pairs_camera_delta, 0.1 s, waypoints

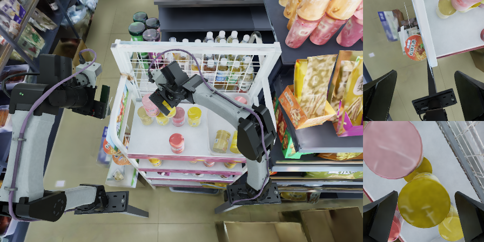R -60 -78 867, -51 5 86, 57 -73 38, 87. L -289 -46 684, 18 -11 98, 95 27 -14, 86. Camera 896, -1 -46 -89

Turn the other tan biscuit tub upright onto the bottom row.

R: position x=+21 y=-13 z=-61 rotation rx=-4.0 ry=+3.8 rz=+7.4 grip=+1 | L: position x=+0 y=+0 z=+0 rotation rx=+0.0 ry=+0.0 rz=+0.3 grip=+1
